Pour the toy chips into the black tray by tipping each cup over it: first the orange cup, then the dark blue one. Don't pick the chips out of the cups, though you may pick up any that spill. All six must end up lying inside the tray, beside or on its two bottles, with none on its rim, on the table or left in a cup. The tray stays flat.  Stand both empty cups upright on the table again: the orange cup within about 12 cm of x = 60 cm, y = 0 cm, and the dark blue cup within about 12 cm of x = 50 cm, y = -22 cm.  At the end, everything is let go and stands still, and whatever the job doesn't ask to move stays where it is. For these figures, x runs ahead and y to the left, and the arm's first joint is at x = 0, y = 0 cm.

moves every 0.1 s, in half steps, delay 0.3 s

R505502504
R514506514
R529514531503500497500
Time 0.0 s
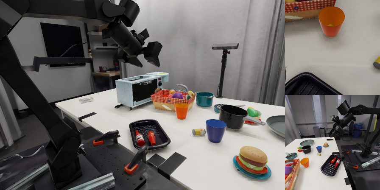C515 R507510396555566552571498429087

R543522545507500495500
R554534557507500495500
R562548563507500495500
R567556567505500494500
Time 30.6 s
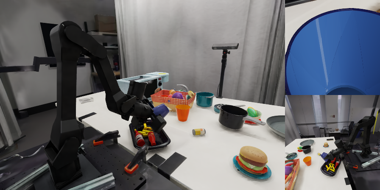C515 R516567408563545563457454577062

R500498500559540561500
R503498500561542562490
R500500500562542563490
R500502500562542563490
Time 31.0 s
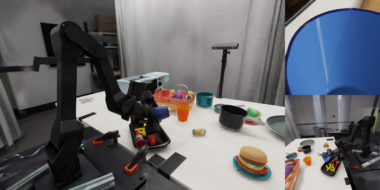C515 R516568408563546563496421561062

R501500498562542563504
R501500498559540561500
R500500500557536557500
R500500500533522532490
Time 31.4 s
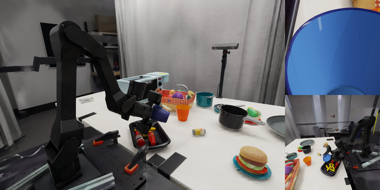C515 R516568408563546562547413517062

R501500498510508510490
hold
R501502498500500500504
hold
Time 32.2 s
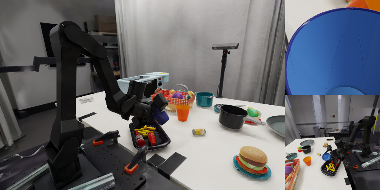C515 R516567408563546563570431480062

R502498501501500498504
hold
hold
R498504499499500502490
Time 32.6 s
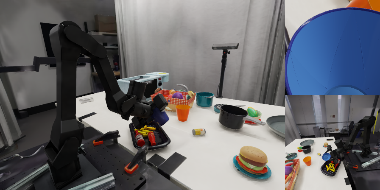C515 R516568408563546563570431480062

hold
hold
R500498500500500500504
hold
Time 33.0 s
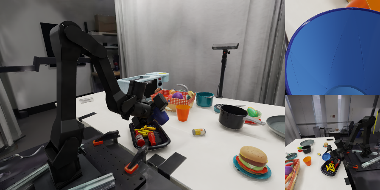C515 R516568408563546563570431480062

R508498499502502501500
R530498498508512506490
R562494496517522514490
R590494491525534523490
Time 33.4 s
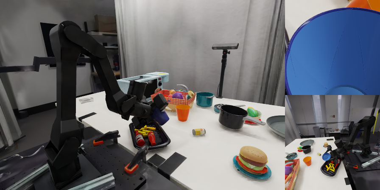C515 R516568408563546562570431480062

R610494481531540528504
R625494470537546530500
R632496458542550531500
R634498446543550530490
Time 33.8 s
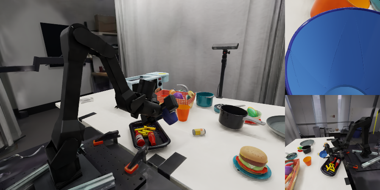C515 R530567406569546557571443459062

R627498441542548524490
R614500438539544521490
R593500442535538518504
R570504451527528514500
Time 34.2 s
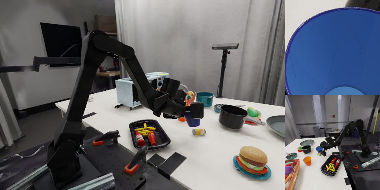C515 R556567397577546543559473423062

R541500469518516507500
R516500490506506502490
hold
hold
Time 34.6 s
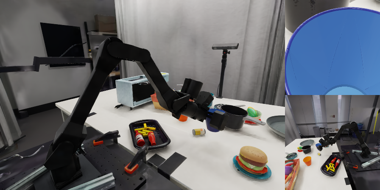C515 R573568387582547533539497408062

R500498500500500500504
hold
hold
R498502499500500500490
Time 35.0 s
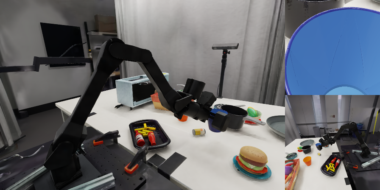C515 R574568386582546533538499407061

R500500500
R501528498
R503574500500500500504
R500590500
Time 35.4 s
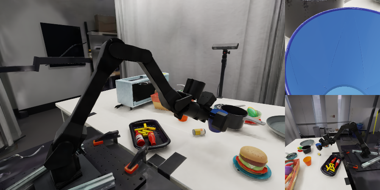C515 R574568386582547533538499407062

R494554501
R499510502500500500490
R497504500
hold
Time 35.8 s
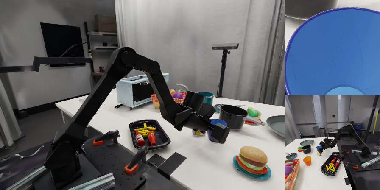C515 R574580386582547533538499407062

R499502502500500500504
hold
hold
R500502500500500500490
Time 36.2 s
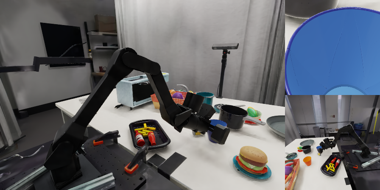C515 R574580386582546533538499407061

hold
hold
R498500499500500500525
R500500500500500500525
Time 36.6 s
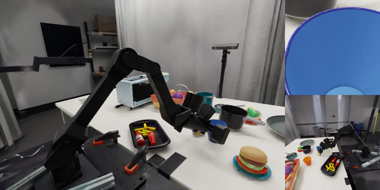C515 R574580386582546533538499407062

R500500500500500500513
R502496501
hold
R502496501
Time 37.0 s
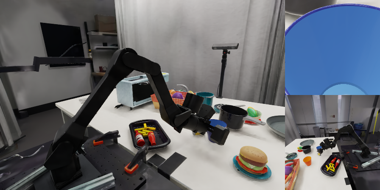C515 R573581386582547533538499407087

hold
R494498495
R489492494
R482488493
R478486492
R476484491
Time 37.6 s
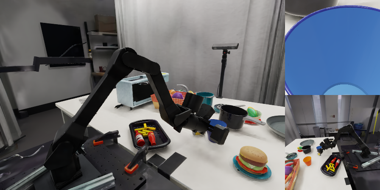C515 R573580386582546533538499407086

R484488495
R484490495
R481486492
R478482490
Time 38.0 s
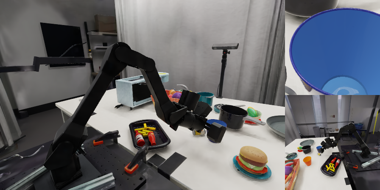C515 R569577384582546533538499407086

R485486493
R483488492
R479488491
R476484491
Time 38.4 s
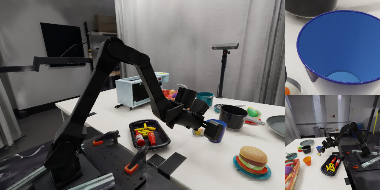C515 R566574383582546533538499407086

R487488494
R495496496
hold
hold
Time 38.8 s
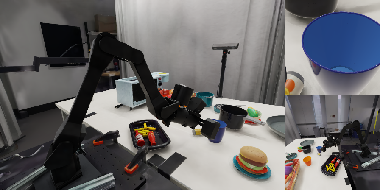C515 R562571381582546533538499407086

hold
hold
hold
hold
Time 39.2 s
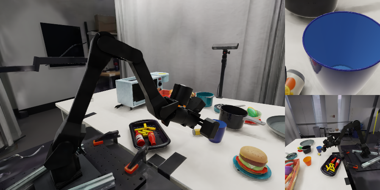C515 R562571381582546533538499407086

hold
hold
hold
hold
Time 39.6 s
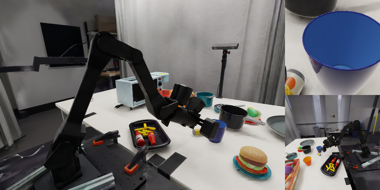C515 R561571381582546533538499407086

hold
hold
hold
hold
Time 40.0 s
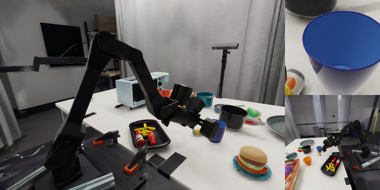C515 R561571381582546533538499407086

done
